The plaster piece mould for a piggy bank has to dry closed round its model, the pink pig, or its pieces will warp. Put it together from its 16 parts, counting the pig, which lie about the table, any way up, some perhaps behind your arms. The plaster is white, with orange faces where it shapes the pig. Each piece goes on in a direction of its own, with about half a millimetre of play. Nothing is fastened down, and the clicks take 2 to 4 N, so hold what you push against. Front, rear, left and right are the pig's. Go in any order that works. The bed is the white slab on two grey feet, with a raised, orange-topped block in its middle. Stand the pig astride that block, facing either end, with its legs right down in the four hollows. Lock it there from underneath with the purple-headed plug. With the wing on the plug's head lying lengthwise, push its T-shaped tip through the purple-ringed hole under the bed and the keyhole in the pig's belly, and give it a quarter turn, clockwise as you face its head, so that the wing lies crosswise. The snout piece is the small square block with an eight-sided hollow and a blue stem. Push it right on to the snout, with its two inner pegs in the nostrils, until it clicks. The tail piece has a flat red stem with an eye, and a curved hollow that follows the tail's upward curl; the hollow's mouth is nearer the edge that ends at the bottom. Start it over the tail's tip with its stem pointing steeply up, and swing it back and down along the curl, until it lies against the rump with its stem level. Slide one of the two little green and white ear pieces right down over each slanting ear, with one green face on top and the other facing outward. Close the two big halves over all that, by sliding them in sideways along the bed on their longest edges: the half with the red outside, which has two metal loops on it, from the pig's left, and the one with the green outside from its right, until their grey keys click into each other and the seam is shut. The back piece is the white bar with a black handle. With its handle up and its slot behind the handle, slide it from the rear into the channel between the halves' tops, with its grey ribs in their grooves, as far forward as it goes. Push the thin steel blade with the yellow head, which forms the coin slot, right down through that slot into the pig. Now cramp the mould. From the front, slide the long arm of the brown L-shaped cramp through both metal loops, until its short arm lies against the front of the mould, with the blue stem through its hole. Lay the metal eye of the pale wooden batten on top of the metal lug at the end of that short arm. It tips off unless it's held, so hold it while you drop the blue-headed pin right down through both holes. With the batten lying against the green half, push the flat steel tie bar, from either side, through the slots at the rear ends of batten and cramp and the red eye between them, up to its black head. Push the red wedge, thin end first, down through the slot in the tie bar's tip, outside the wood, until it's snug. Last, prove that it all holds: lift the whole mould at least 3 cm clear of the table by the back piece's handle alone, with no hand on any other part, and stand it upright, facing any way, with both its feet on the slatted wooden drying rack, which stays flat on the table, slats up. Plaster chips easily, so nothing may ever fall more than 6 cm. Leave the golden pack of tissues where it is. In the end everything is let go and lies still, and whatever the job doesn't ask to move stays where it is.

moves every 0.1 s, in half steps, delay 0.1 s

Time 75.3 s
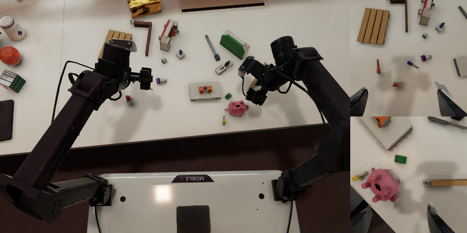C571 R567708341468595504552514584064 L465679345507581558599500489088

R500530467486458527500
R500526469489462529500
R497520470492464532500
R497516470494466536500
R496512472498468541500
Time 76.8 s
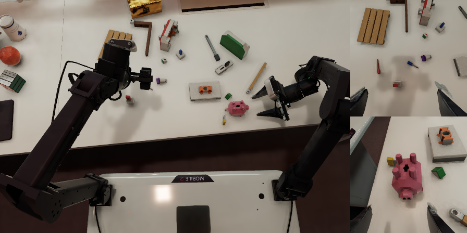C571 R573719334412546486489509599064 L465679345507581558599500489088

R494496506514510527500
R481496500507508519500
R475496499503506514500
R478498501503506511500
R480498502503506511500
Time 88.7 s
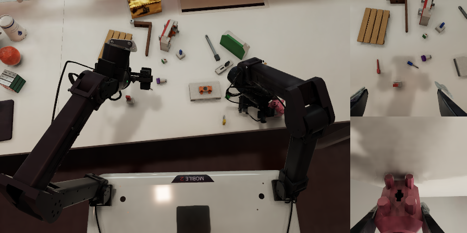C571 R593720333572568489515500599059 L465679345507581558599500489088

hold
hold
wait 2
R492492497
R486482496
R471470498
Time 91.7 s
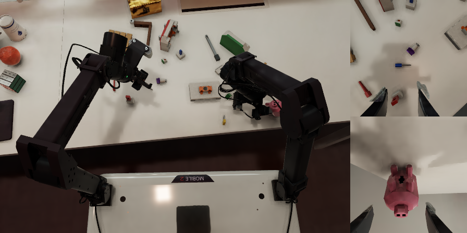C571 R586715333572569489516500599061 L471696352531589535577498436038

L514538516500548488500
L515538514503546488500
L513536513505546484500
L510534514506544483500
L506532513507542481500
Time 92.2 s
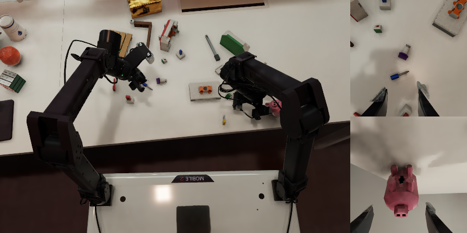C571 R586715333572569489516500599061 L472705356548585522552493415038

L506530513511540479500
L504530512512538477500
L503530514515534476500
L502530515518532476500
L504516509512520481500
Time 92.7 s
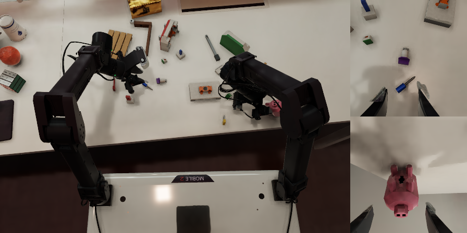C571 R586715333572569489516500599061 L471715361565575515526497403038

L514512504507514488500
L521510501505510489500
L524516499502508489500
L521516497499506490500
L519514496499506490500
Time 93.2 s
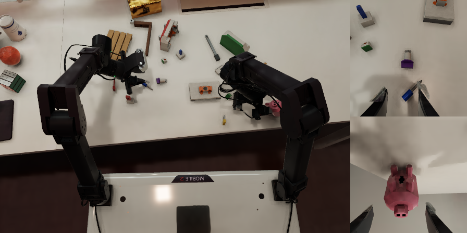C571 R586715333572569489516500599061 L473718362568572514521500402038

L518512494498506492500
L518512494500504493500
L518512494500504493500
L515510495498504492500
L510504495498504492500
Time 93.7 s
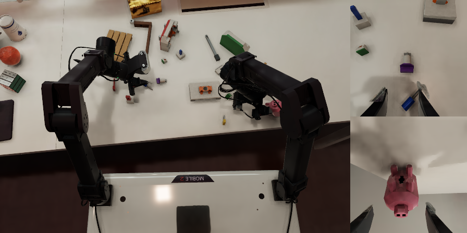C571 R586715333572569489516500599061 L475721363569571514519501402038

L507500493497502493500
L507496493497502493500
L507496493497502493500
L507498493497502493500
L506498494
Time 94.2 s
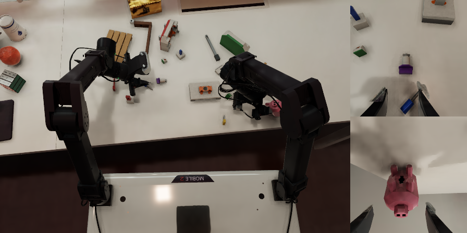C571 R586715333572569489516500599061 L476721362571569513518500402038

L503500495
hold
hold
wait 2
L511512505502500501500
L521520508
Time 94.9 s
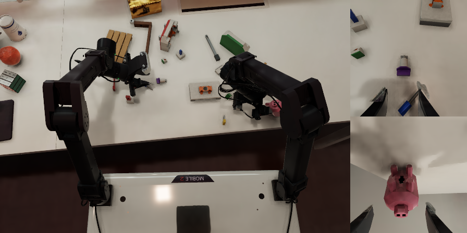C571 R586715333572569489516500599061 L476721362572569512517499402038

L524522510503500502500
L513514510
L506512509
L506514506
L507516507
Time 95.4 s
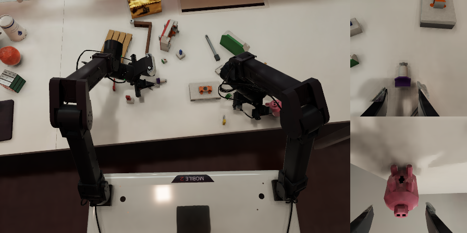C571 R586715333572569489516500599061 L481725363572568512516500401038

L507514507
L507512507
L507514507
L506512506
L501506506
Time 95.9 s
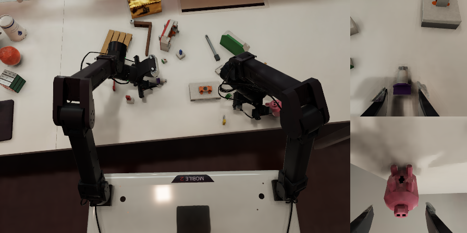C571 R586715333572569489516500599061 L483727363572568512516500401038

L497504505
L495504504
L495502504
L497502505
L497500505
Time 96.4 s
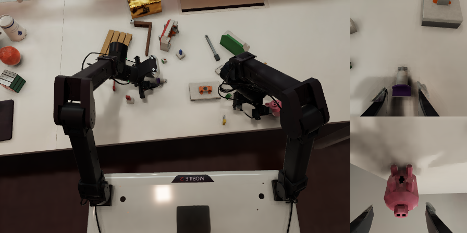C571 R586715333572569489516500599061 L483728363571569512517500401038

L498500503
hold
hold
hold
L499498502500500500461
L500498500500500500461
